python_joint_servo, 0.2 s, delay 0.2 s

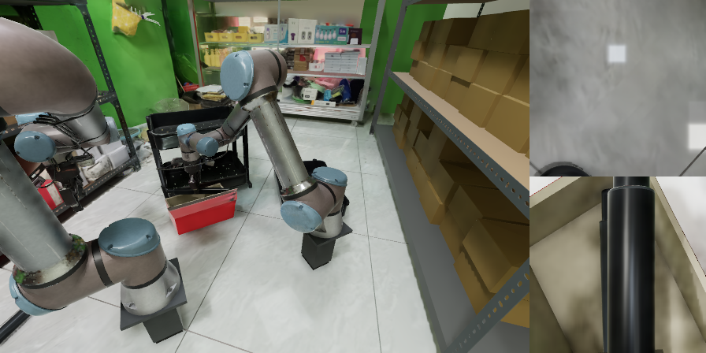R joints 115 -58 105 -138 -90 140, 483 68 177, 0 0 -100, 91 -42 0, 28. L joints 97 -97 129 -121 -91 -82, 360 476 321, 0 -1 -100, -100 0 0, 87. Camera -499 191 835, 76 -38 -53, -44 -90 0
right.servo_j([2.001, -1.007, 1.836, -2.410, -1.571, 2.445])
right.gripper.move(0.028)
left.servo_j([1.694, -1.698, 2.251, -2.118, -1.583, -1.437])
left.gripper.move(0.087)

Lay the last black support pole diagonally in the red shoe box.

right.servo_j([2.009, -0.999, 1.829, -2.410, -1.571, 2.440])
right.gripper.move(0.000)
left.gripper.move(0.088)
